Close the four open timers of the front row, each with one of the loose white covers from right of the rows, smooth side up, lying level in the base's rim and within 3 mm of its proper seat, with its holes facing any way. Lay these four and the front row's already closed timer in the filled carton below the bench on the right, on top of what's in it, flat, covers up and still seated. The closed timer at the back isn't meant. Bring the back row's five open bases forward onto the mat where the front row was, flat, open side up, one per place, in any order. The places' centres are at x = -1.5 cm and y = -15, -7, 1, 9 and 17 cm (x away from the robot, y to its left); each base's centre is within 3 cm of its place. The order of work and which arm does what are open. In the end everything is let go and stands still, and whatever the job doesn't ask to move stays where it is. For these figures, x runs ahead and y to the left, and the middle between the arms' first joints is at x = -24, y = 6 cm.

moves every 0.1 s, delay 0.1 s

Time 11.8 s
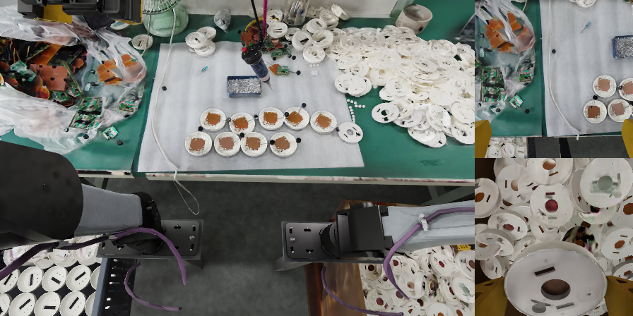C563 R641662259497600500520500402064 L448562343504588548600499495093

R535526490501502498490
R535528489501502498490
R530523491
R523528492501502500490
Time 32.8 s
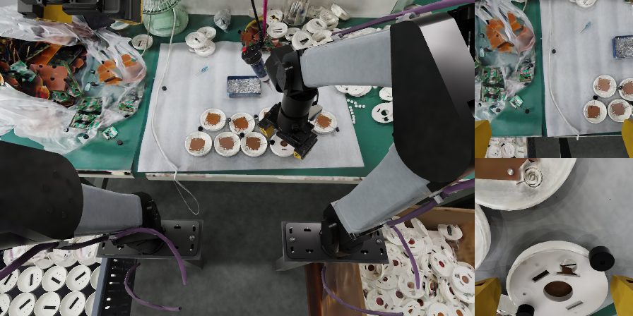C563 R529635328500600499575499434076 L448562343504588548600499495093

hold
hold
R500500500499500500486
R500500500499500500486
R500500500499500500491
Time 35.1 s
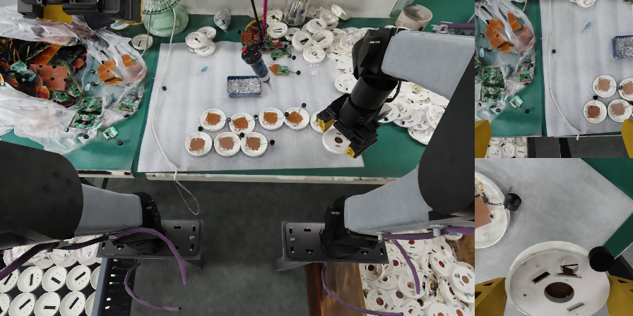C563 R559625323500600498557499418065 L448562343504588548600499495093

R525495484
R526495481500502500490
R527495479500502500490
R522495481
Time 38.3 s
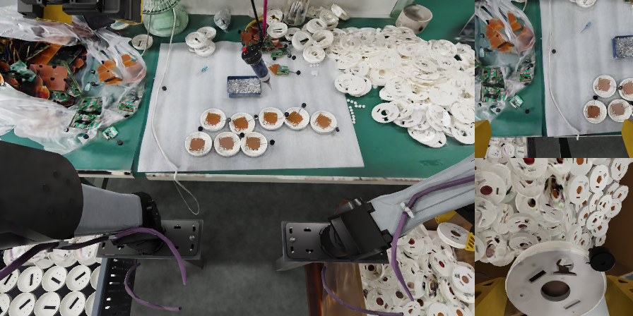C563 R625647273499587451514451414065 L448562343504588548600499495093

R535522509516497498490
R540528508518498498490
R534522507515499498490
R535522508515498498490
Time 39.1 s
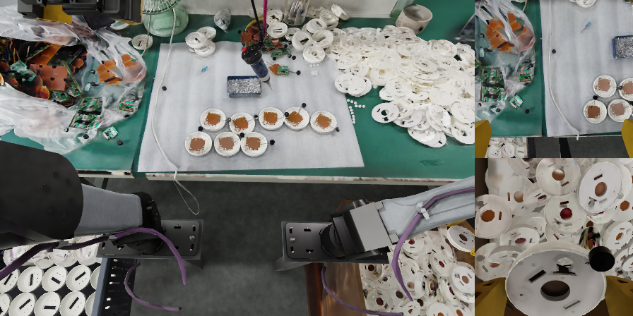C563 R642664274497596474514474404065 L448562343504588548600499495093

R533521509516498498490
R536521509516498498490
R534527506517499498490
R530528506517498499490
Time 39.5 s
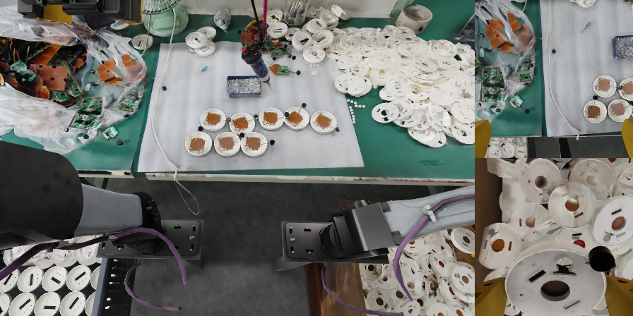C563 R650671274497599485514486402065 L448562343504588548600499495093

R527527508517498498490
R517525508513498498490
R509520508509498498490
R506517508506498497490
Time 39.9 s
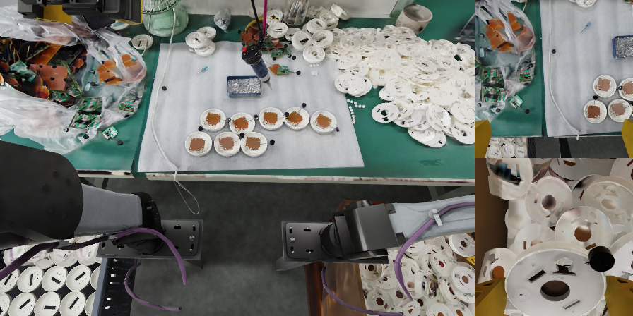C563 R653680274495600495514495401065 L448562343504588548600499495093

R508515507505498496490
R508513506505499496490
R506511505504499496490
R504510505504499497490
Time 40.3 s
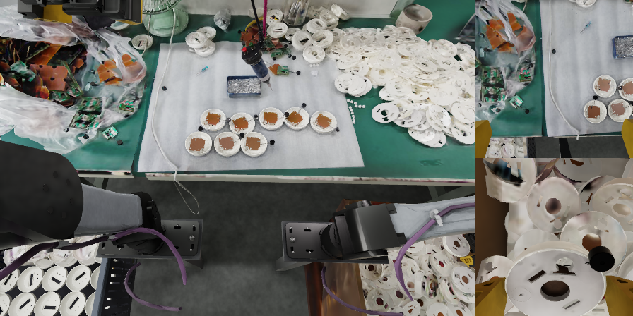C563 R654685274496600496515496401065 L448562343504588548600499495093

R502510504504499498490
R498511504504499499490
R496512504504499499490
R496510504504499499490
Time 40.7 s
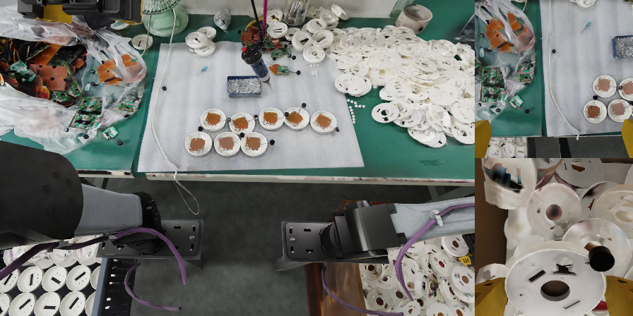C563 R654687274498600496515496401065 L448562343504588548600499495093

R498507504503499499490
R499505504503499499490
R500504504503500500490
R499504504503500500490
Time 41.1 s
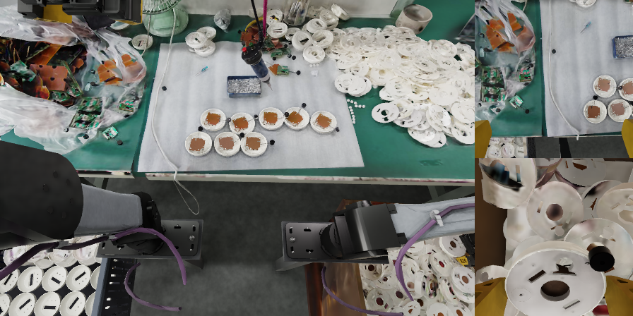C563 R654687275498600496515496401065 L448562343504588548600499495093

R498504504503500500490
R499504504503499500490
R499504503503499500490
R498504503503499500490
R498503503
R497503503
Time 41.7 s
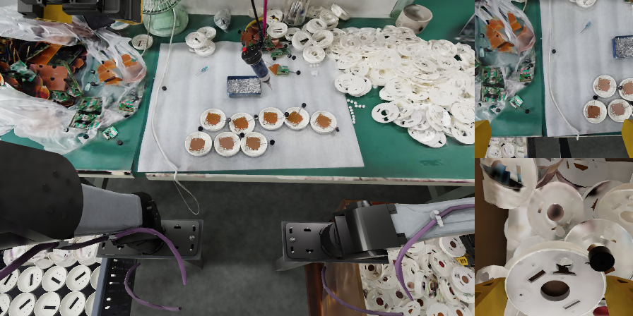C563 R654688274498600498515498401065 L448562343504588548600499495093

R497503502
R498503502
R497503502
R498503502
R498503502
R498503502
R497503501
R498503501
R498503502
R498503502
R499501501
R500500500
R500500500500500501519
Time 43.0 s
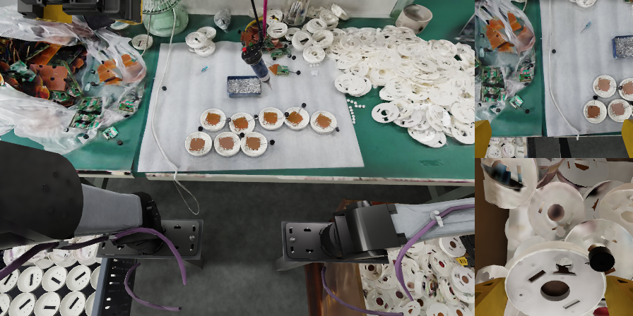C563 R654688274498600498515499401065 L448562343504588548600499495093

R500500500500500501519
R500500500500500500515
R503496498
R504494497
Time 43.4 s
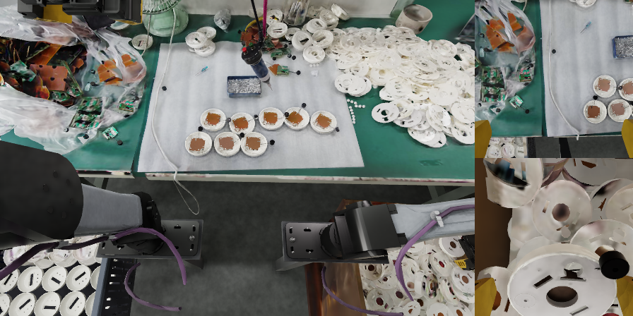C563 R653689275498600501515501401083 L448562343504588548600499495093

R503494497
R503484497
R503473497
R497454499
R493435500499501500500
R487426501499502498500
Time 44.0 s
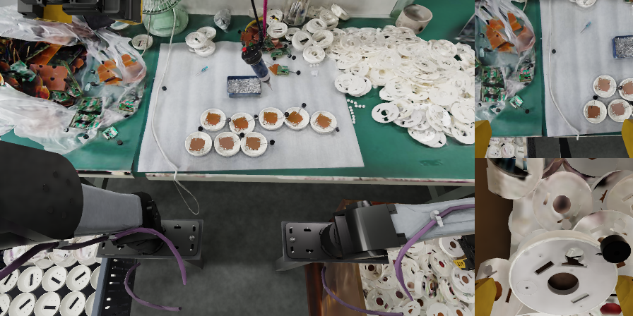C563 R650684275495600500515501401083 L448562343504588548600499495093

R481427502499504497500
R469436503499505499500
R462443505499506501500
R462445506499506501500
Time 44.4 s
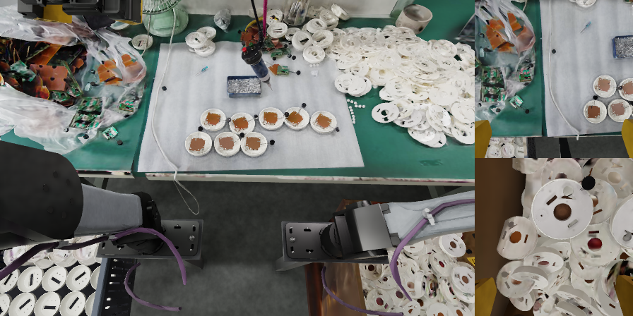C563 R642665276498600501513501401083 L448562343504588548600499495093

R463444506499507500500
R464443505499507500500
R462444504499507500500
R459445504499507501500
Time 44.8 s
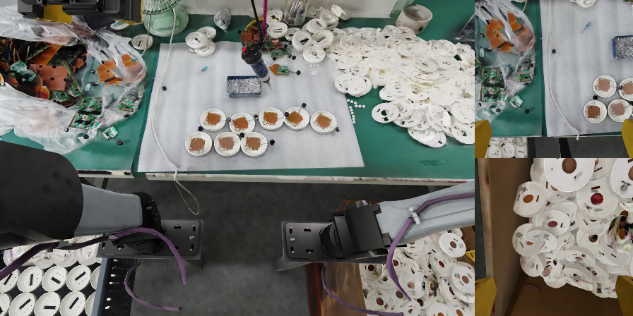C563 R632650278499600501509501400083 L448562343504588548600499495093

R456447504499507501500
R455447504499507502500
R454447503499508502500
R451448508499508503500
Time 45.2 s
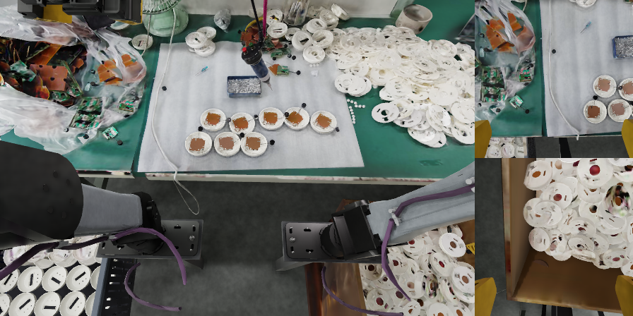C563 R621635280501600501505501400083 L448562343504588548600499495093

R447449513499508504500
R451459522499507502500
R456469527499507501500
R466482520498507501500
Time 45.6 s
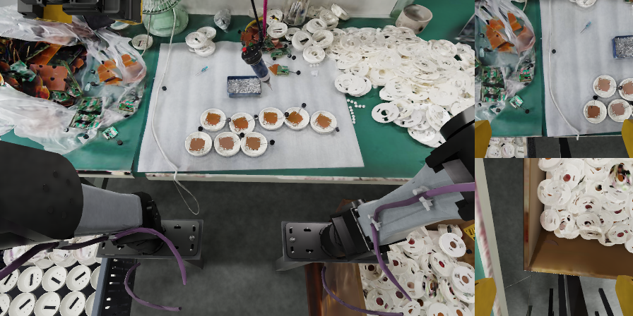C563 R610622288503600502504502400083 L448562343504588548600499495093

R475489522498507499500
R480492526498508496500
R484493534499507492500
R489494537499507489500
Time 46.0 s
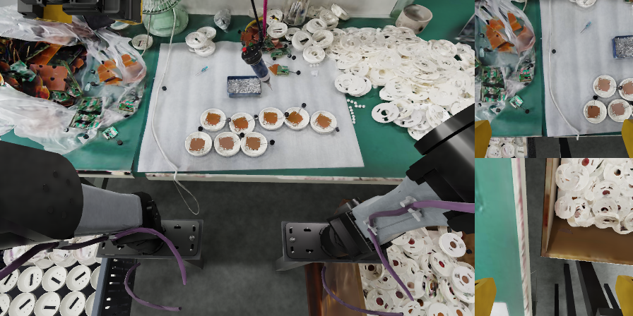C563 R602621299503600501505501400083 L448562343504588548600499495093

R498494523499508489500
R503494524500509488500
R504495528500509487500
R504496526500507488500
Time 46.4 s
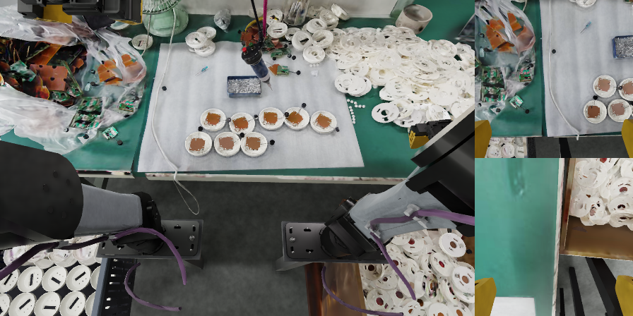C563 R599621308509600501503501400083 L448562343504588548600499495093

R505497532500507488500
R508496535501508486500
R510493536501507486500
R510490542503506484500
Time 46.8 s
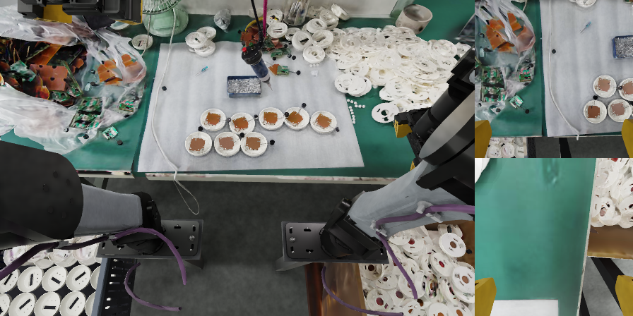C563 R595624318513599498504498400083 L448562343504588548600499495093

R512488545504507483500
R510490548504507483500
R512489535504507486500
R512489535504507486500
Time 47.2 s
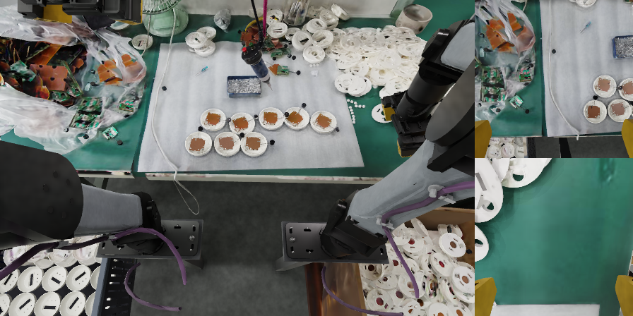C563 R594625331522598499504498400083 L448562343504588548600499495093

R511488538504507485500
R509489544504506484500
R507489538504505486500
R510490531504506487500
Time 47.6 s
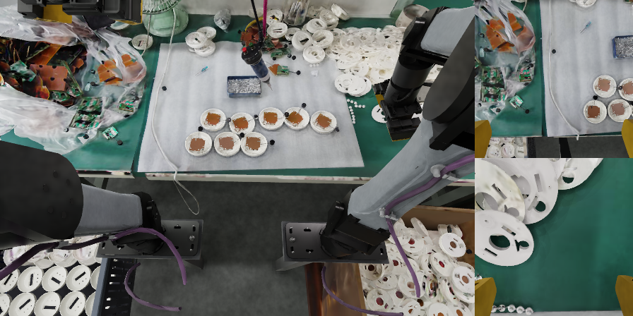C563 R593626342529596500503499400083 L448562343504588548600499495093

R512490526504506488500
R511492525504505488500
R509492523504504489500
R509490521504504490500
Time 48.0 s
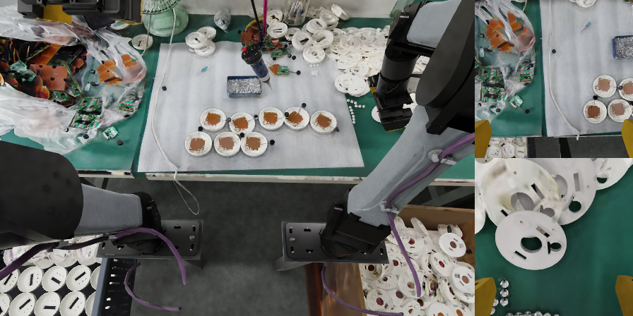C563 R593628347533594499502499400083 L448562343504588548600499495093

R510489519504504490500
R511491514504504491500
R510493510504503492500
R511495507504503493500
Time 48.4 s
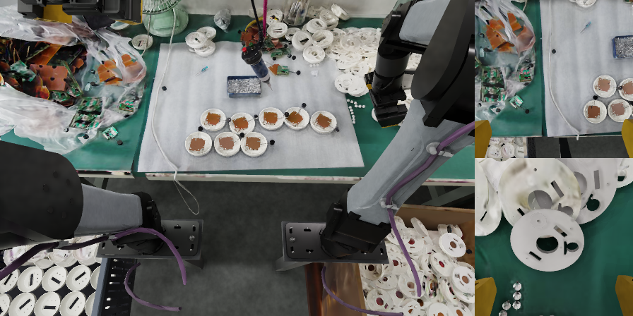C563 R593629350535593500501499400083 L448562343504588548600499495093

R510497505503503493500
R509497503502503493500
R508497501501503494500
R508497499501503494500
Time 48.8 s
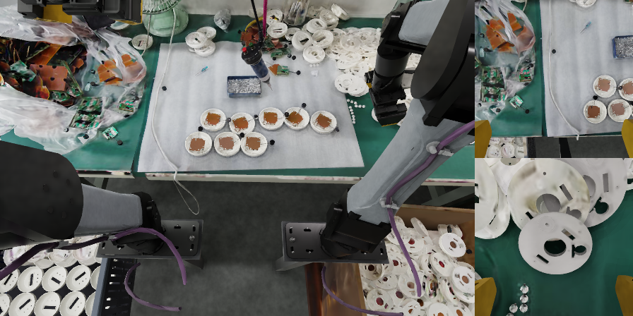C563 R594629352536593502501501400083 L448562343504588548600499495093

R508497499500503494500
R507497498500503494500
R508496498500503494500
R506496499501503495500
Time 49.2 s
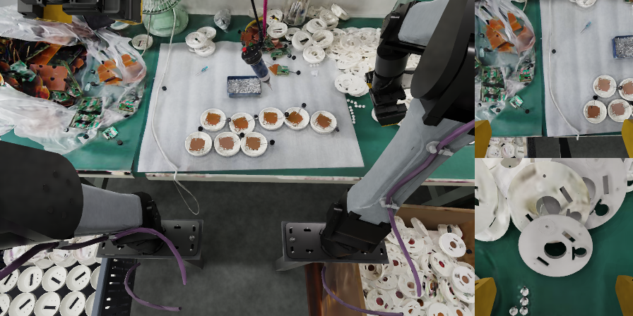C563 R594629351538592501500501400083 L448562343504588548600499495093

R504497499500502497500
R502498500
R501498500
hold
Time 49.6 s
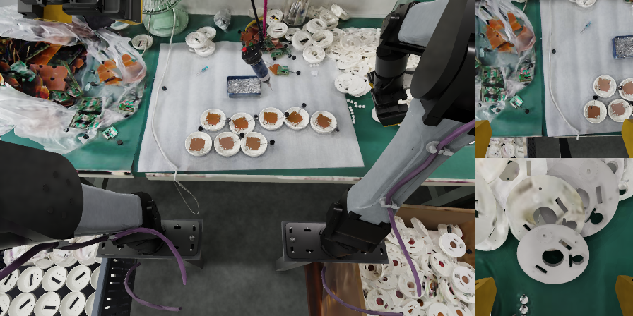C563 R596628351541591500498501400083 L448562343504588548600499495093

hold
R499498501
R499499501
R499498502
R500498502
R500499502
R500499502
R502502502
R503505502
R505507502
R506510502
R506512501
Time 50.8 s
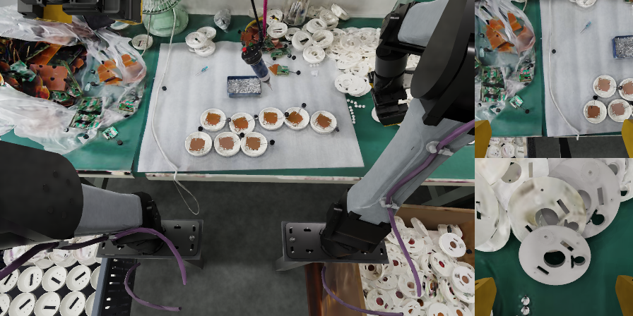C563 R596629352541591501498502400083 L448562343504588548600499495093

R506513500
R506511499
R506509498
R504508497
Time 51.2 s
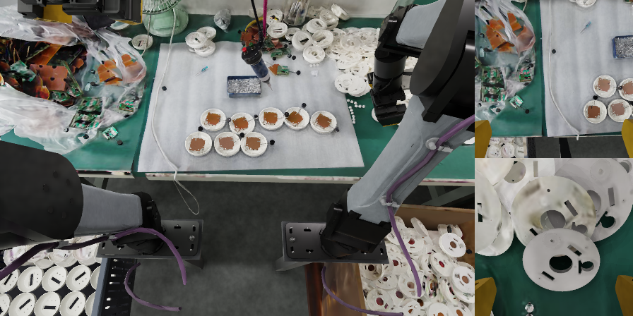C563 R597630353542591502498503400083 L448562343504588548600499495093

R503508496
R503507496
R503507495
R502507495
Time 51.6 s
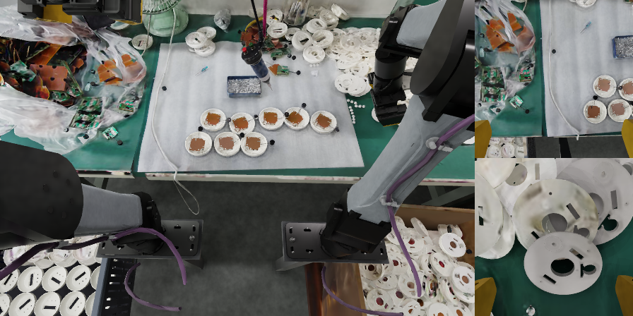C563 R598631353542591502498503400083 L448562343504588548600499495093

R500506496
R499504498
R498502500
hold
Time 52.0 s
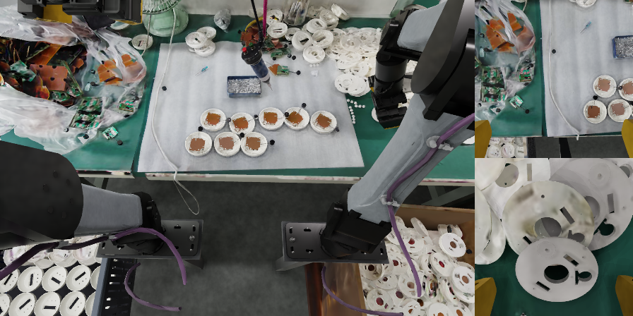C563 R598632352542591501499501400083 L448562343504588548600499495093

hold
R500503500
R502505500498500501500
R503508500497501501500
R505508500496501501500
R505502503
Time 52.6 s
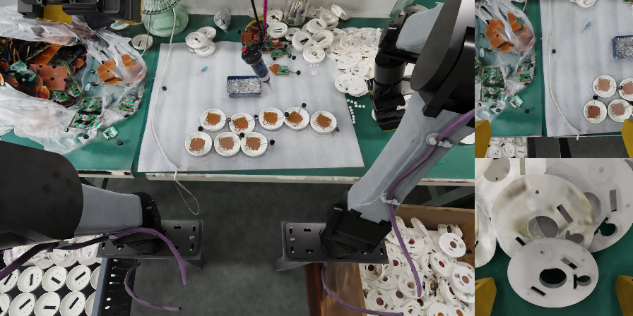C563 R598636350540592497498497400083 L448562343504588548600499495093

R505496506
R504493507
R503493506
R503493506
R503493506
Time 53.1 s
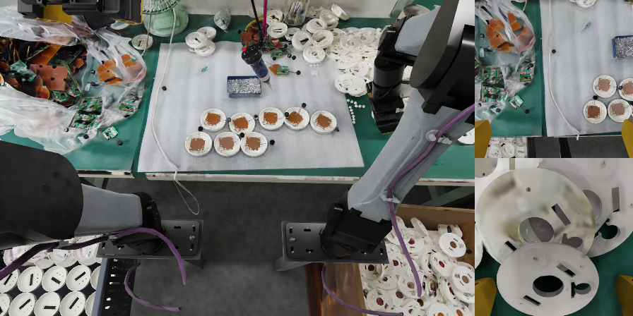C563 R598637351540592497498497400083 L448562343504588548600499495093

R503493505
R502496502
R500499498
R499500496
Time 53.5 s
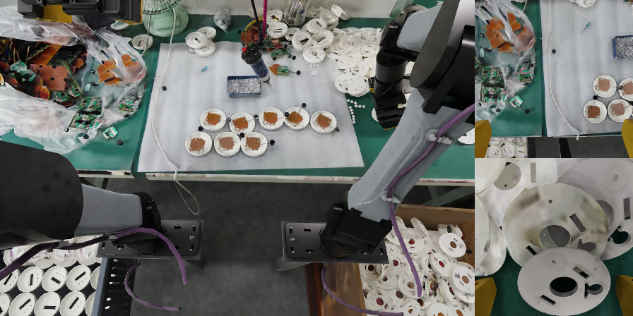C563 R599635353541591499498500400083 L448562343504588548600499495093

R499501496
R499500497
R500500498
hold
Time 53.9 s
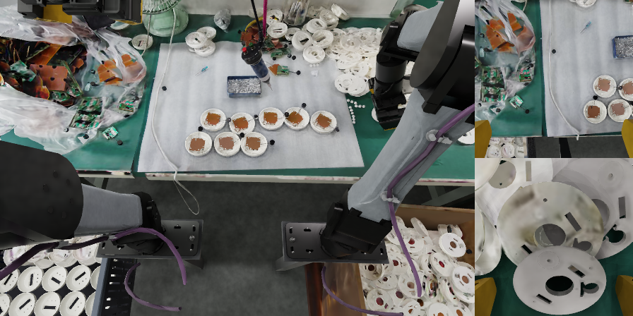C563 R599635352540592497498498400083 L448562343504588548600499495093

hold
hold
R500500500500500500473
R500500500500500500473
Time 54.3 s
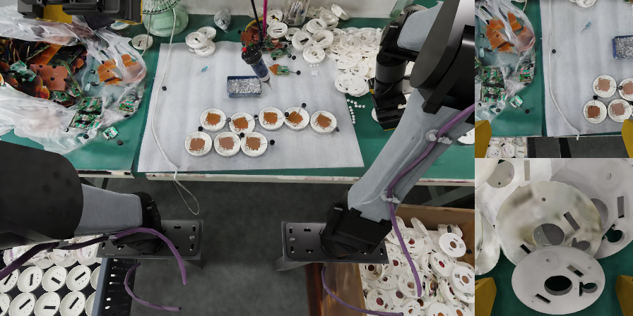C563 R599635352540592497498498400072 L448562343504588548600499495093

R500500500500500500485
hold
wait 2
R496490500500500500488
R491480501500500500488
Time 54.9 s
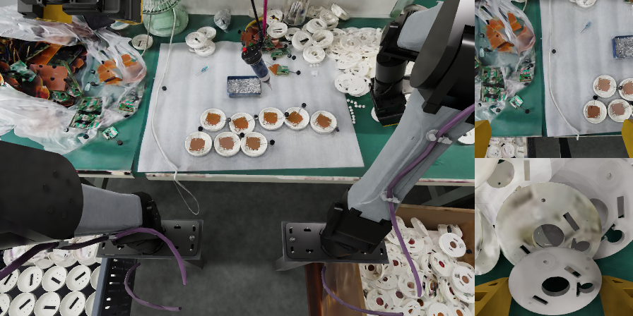C563 R599635352540592497498498400058 L448562343504588548600499495093

R479465499501499500488
R468452498502499500490
R458455493503497502490
R455464489503496503490
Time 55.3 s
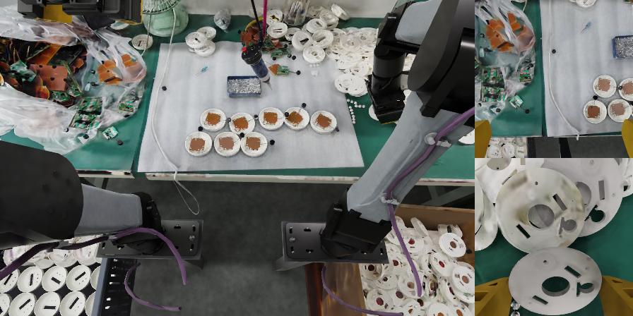C563 R592627351539592496501495400058 L448562343504588548600499495093

R455479482502495505490
R463492481500497506490
R461497478499497507490
R459496479500496507490
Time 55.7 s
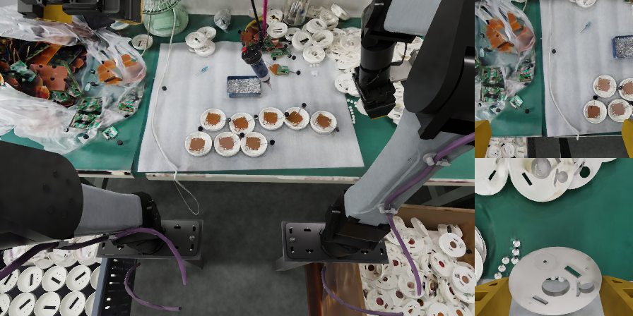C563 R581623348536593498508495400058 L448562343504588548600499495093

R452495477500495508490
R461494482501496507490
R462495481501497507490
R460497478500497507490
